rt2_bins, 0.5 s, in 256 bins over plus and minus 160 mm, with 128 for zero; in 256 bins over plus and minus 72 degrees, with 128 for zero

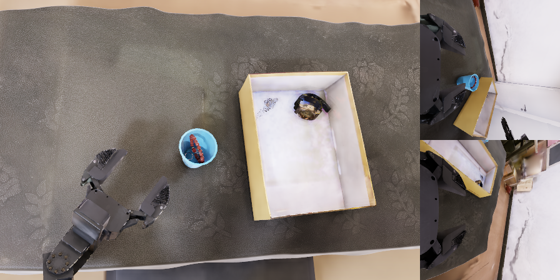R 370 -437 168, 75 33 -58, 38 -92 -3, 82. L 301 180 120, 77 -58 -28, -59 -80 3, 82. Camera 151 200 856, 25 -19 -95, -5 -98 18

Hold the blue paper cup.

0 128 128 128 128 128 128 0 127 88 91 124 118 116 0
